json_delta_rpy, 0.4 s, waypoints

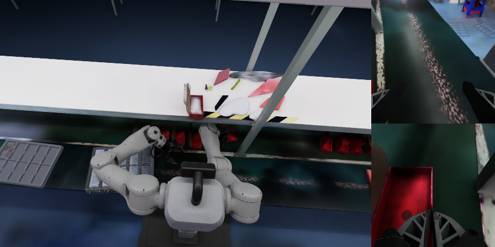R 532 -258 39, 14 -68 -72, -98 -20 0, 3. L 316 77 150, -26 -71 -65, -94 34 1, 82. Camera -174 42 1321, 54 2 -84, 7 -100 2

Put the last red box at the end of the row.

{"right": {"position": {"x": -1.2, "y": -1.5, "z": 27.7}, "rotation": {"roll": -0.1, "pitch": 0.0, "yaw": 0.1}, "grip": 0.00}, "left": {"position": {"x": 0.2, "y": -0.1, "z": 0.1}}}
